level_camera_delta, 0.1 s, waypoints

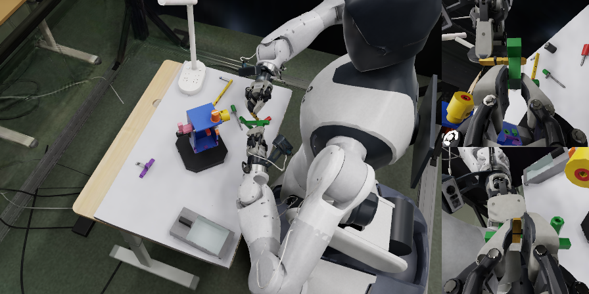R 110 1012 789, -31 19 -93, -78 51 37, 9. L 127 1048 741, 10 -5 99, 57 82 -2, 12. Camera 1244, 0 84 54, 100 0 0

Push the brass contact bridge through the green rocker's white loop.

R506509500500500500491 L500500500500500500488
